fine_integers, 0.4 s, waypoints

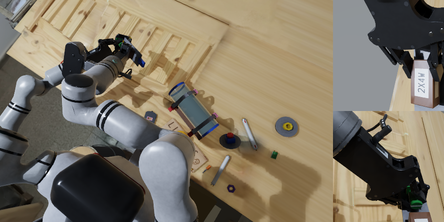R 392 235 239, 60 35 -71, 78 -7 62, 30. L 412 301 213, 90 -40 -16, -27 -24 -93, 18. Camera 228 -95 763, 11 19 -97, 54 -84 -10
39236,23460,23926,18682,19851,10690,2971,41190,30074,21307,-13972,15186,-16090,1804

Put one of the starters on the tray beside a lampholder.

39205,23452,23867,18662,19859,10691,0,41333,30312,21409,-15070,17170,-14935,0
